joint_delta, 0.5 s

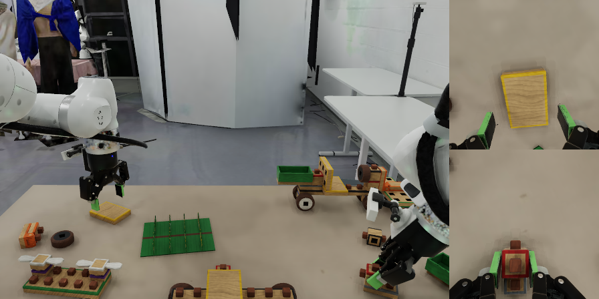R joints -16 -13 18 -156 56 142 -108, 424 -335 35, 20 47 -86, 92 -39 0, 32. L joints -9 37 -1 -80 2 116 -70, 707 289 40, -1 0 -100, 87 -49 -1, 81. Camera -138 -20 528, 93 -1 -36, -1 -100 0

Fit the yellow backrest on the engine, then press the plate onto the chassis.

R500500500500499500501469 L496519504482500542500460
